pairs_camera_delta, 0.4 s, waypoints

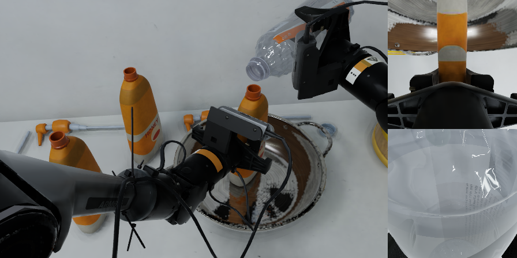R 183 -161 550, -40 -62 67, -13 -69 -71, 73. L 101 3 588, 59 -39 70, -80 -39 45, 37. Camera 548, -7 -70 -71

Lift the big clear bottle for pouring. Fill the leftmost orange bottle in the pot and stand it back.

R: position x=+0 y=+0 z=+0 rotation rx=+0.0 ry=+0.1 rz=+0.1 grip=-41 | L: position x=+0 y=+0 z=+0 grip=-37
